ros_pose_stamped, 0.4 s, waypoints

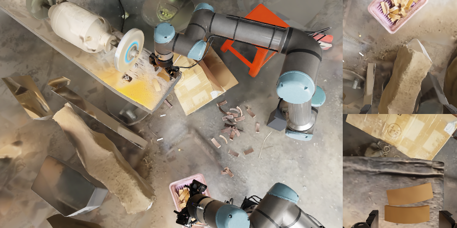R 661 -120 505, -1 8 -100, -99 17 3, 78. L 376 360 677, 44 0 -90, 0 100 0, 87. Camera 410 376 1716, 11 -26 -96, -92 -40 0
right_pose: {position: {x: 0.6607, y: -0.1203, z: 0.5053}, orientation: {x: -0.643, y: 0.764, z: 0.037, w: 0.022}}
right_gripper: {position: 0.0776}
left_pose: {position: {x: 0.3758, y: 0.3597, z: 0.6772}, orientation: {x: 0.002, y: 0.974, z: -0.001, w: 0.226}}
left_gripper: {position: 0.0874}

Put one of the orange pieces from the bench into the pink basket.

right_pose: {position: {x: 0.6590, y: -0.1188, z: 0.4818}, orientation: {x: -0.643, y: 0.764, z: 0.038, w: 0.020}}
